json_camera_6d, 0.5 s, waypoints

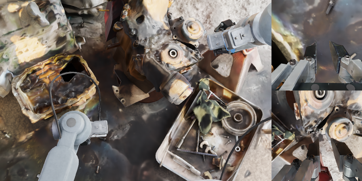R 229 -148 887, -26 -3 96, -31 -94 -11, 20. L -186 167 1112, -4 20 98, 9 98 -20, 21. Camera 1195, 0 -40 -92
{"right": {"position": [0.229, -0.148, 0.887], "rotation": [-0.915, 0.326, -0.238, -0.307, -0.945, -0.115], "gripper": 0.020}, "left": {"position": [-0.186, 0.167, 1.112], "rotation": [0.995, -0.084, 0.059, 0.094, 0.975, -0.200], "gripper": 0.021}}

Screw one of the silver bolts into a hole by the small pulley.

{"right": {"position": [0.230, -0.147, 0.887], "rotation": [-0.893, 0.387, -0.229, -0.367, -0.922, -0.127], "gripper": 0.020}, "left": {"position": [-0.149, 0.169, 1.159], "rotation": [0.935, 0.324, -0.145, -0.355, 0.858, -0.372], "gripper": 0.020}}
